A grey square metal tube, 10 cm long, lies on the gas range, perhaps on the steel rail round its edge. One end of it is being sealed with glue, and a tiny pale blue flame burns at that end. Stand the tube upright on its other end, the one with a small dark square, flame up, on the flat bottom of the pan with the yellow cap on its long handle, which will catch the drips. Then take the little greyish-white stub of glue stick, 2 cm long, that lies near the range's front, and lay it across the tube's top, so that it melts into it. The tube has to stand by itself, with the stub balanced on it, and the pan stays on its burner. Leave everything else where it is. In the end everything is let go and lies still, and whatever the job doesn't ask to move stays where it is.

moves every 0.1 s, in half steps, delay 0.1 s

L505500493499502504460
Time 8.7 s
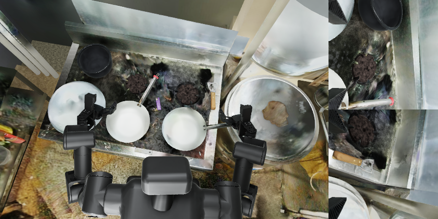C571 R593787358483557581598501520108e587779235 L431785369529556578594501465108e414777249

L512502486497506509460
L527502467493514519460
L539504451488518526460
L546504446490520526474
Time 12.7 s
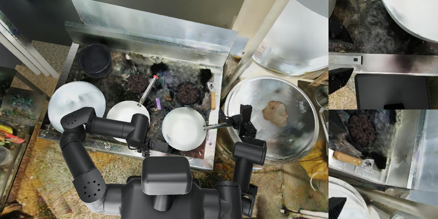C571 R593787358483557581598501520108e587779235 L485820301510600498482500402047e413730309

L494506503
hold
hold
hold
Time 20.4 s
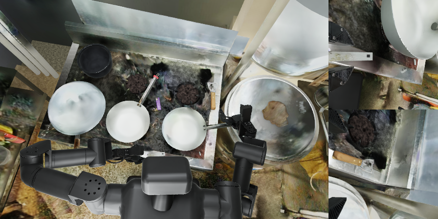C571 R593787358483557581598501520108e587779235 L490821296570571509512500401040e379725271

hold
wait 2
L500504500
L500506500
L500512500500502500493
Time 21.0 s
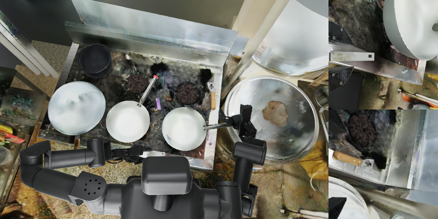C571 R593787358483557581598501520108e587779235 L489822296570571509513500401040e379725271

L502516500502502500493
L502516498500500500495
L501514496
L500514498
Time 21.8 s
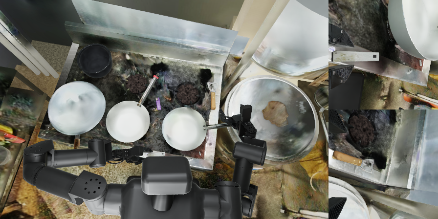C571 R593787358483557581598501520108e587779235 L489827296570571509513500401035e380727272

L502502500500502500474
L502498500502502500481
L502498500502500500490
L502498500500500498490
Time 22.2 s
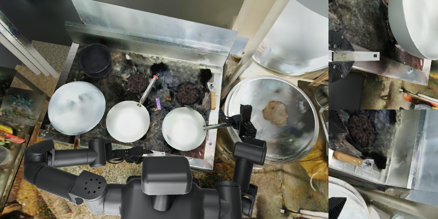C571 R593787358483557581598501520108e587779235 L489827296570571509512501401020e380728273

L502498498500500498490
hold
hold
hold
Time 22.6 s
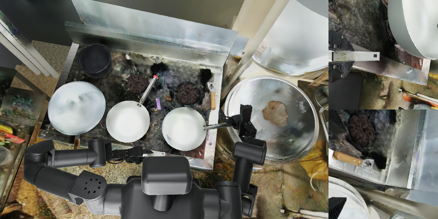C571 R593787358483557581598501520108e587779235 L489827295571570509512500401020e380727272

hold
L500496500
L500492500
L502480502
L504470501
L507460505504504501490
L507456505509506503490
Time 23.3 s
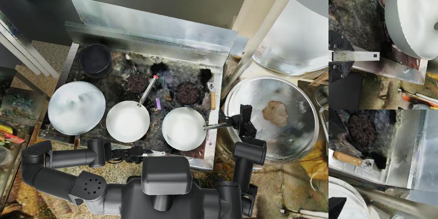C571 R593787358483557581598501520108e587779235 L489822295570571509511501401020e378725270

L507452507519512503490
L507454505527518504490
L509454505529522505490
L509456503530522507490
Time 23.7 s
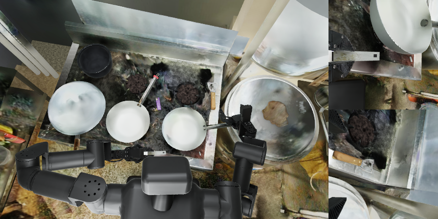C571 R593787358483557581598501520108e587779235 L490814297569571512501516401020e377723268

L511456506530522509490
L511456504530522509490
L513456508530522507490
L513458506530522507490
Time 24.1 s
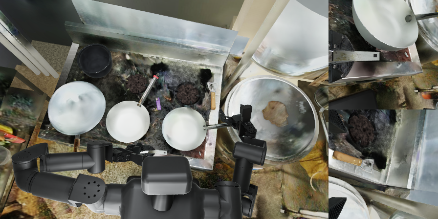C571 R593787358483557581598501520108e587779235 L492806298567572517484537408020e376721267

L516460510530522509490
L518460509528522512490
L522460511528522512490
L524462510530522509490e509510521
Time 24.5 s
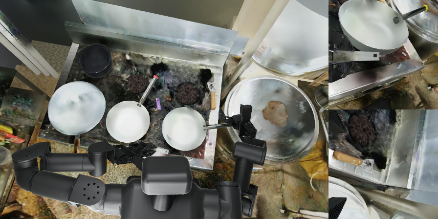C571 R593787358483557581598501520108e587779235 L495797301564573524465555424020e377721270

L524466512528522510490e513514528
L526470512526522512490
L531472517528524514490
L533476517528524514490
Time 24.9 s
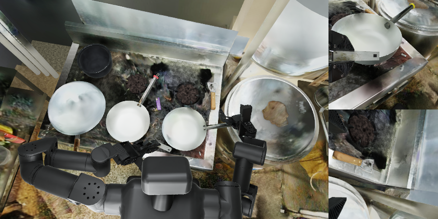C571 R593787358483557581598501520108e587779235 L500791305561574529448565445020e381722278

L534482521527522514490
L534488523527522514490
L533492527527522514490e538508551
L532498525527522516490e540508548
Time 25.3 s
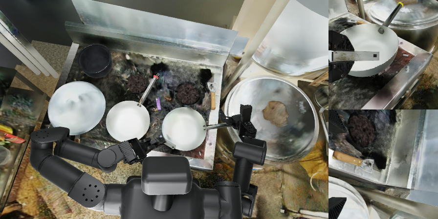C571 R593787358483557581598501520108e587779235 L507787309559574534434568468020e389722290

L534500525527522516490
L536504523527524516490
L535506527527522518490
L533508527525522518490
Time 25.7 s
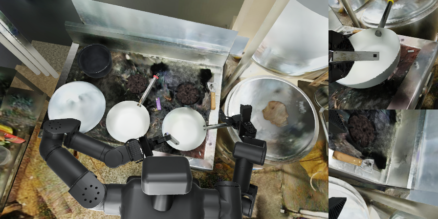C571 R593787358483557581598501520108e587779235 L513788314556573538424564489020e397722299

L535508527525524518490e547492539
L533510529527522520490e548492537
L533514527527520518490
L532518525525522518490
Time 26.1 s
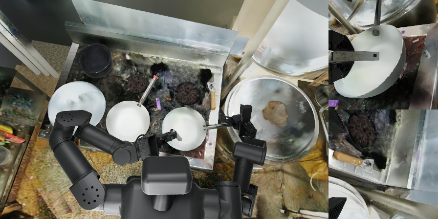C571 R593787358483557581598501520108e587779235 L520790319553573543416553514020e407720308

L528522524524522521490
L528522526525522520490
L526526522526522522490
L524528521524522523490
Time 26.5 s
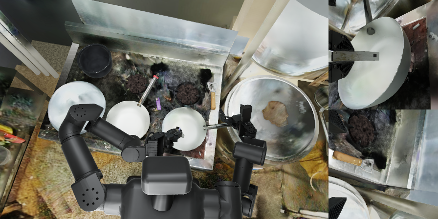C571 R593787358483557581598501520108e587779235 L526796323549573548414533538020e420717315

L521530519524522523490
L519530519524520521490
L512520512514512514490
L508518511512510512490
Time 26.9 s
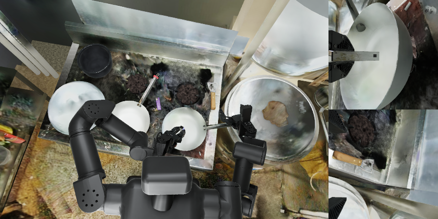C571 R593787358483557581598501520108e587779235 L530801326546572552417515553020e430714318

L509518509512512512490
L509518509512510512490e521508503
L506512509509506509490e510512500
L507512505505504503490
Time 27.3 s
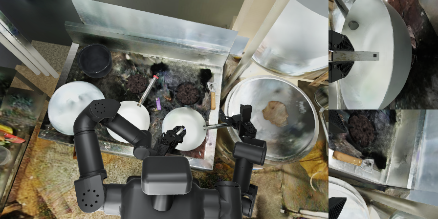C571 R593787358483557581598501520108e587779235 L531805328544572554420504560020e435715319

L507510503505504503490
L507512503505504505490
L505510503503504504490
L505508503e495518497
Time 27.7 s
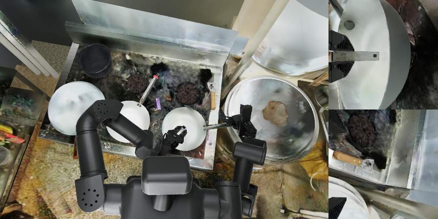C571 R593787358483557581598501520108e587779235 L532807328544571555421501562020e436716319

L502508502e491522495
L502504502
hold
L501498504
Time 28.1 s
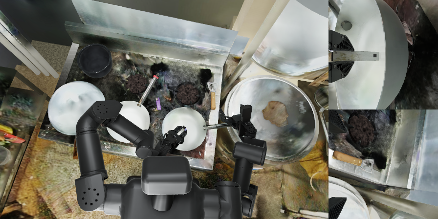C571 R593787358483557581598501520108e587779235 L533808328544571555422501562020e435719319

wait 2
L500500502
L500504502
L500506502
L500506502
L502504500
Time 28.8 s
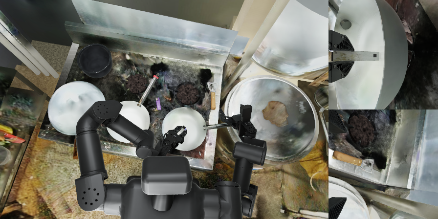C571 R593787358483557581598501520108e587779235 L533809329544571555422500562020e435720319

L504504499e493520495
L504506499e491522495
L500506502
L500504502
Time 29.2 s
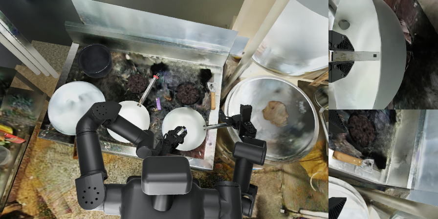C571 R593787358483557581598501520108e587779235 L533810329544571555422500562020e434722318

L500504502
L500506500
L500506500
L500508500e495518497
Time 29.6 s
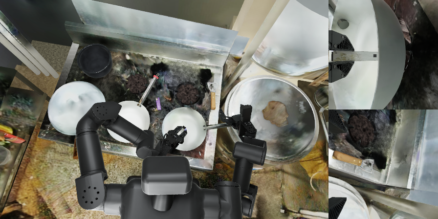C571 R593787358483557581598501520108e587779235 L533811329544571555422500562020e434723318

L500500500
L500500500500500500490
hold
hold
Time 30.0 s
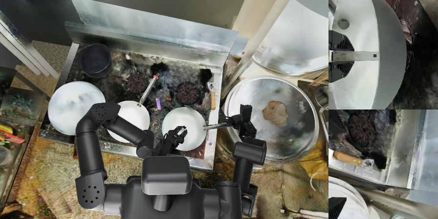C571 R593787358483557581598501520108e587779235 L533811329545571555422500563020e433724318

hold
hold
L500500500500500500527
L500500500500500500527
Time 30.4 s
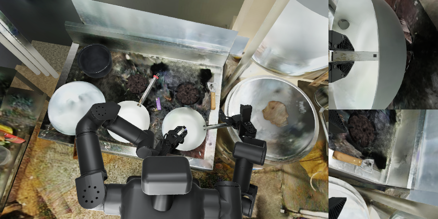C571 R593787358483557581598501520108e587779235 L533811329545571555422500563023e433724318

L500500500500500500521
L500500500500500500508
hold
hold
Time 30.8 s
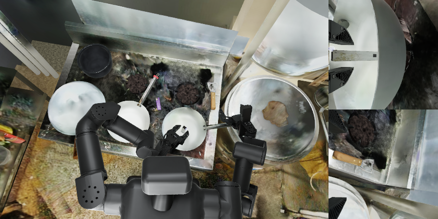C571 R593787358483557581598501520108e587779235 L533811329544571555422500563044e433724318

hold
hold
R496504488500500500460 L495492495
R491506479500500500460 L492484489
R483516456500500500460 L482466478
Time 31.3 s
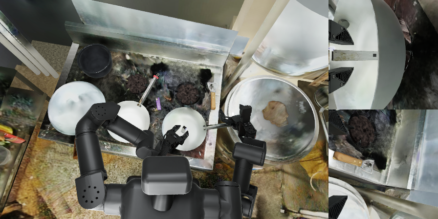C571 R592787356483557581598501520087e586779232 L532810328544571555422500562044e432723318

R478520441500498500460 L475454472
R484522448498500500465 L482460477
R484520448498500500476 L480460477
R478520439500500500488e485486419 L472454474
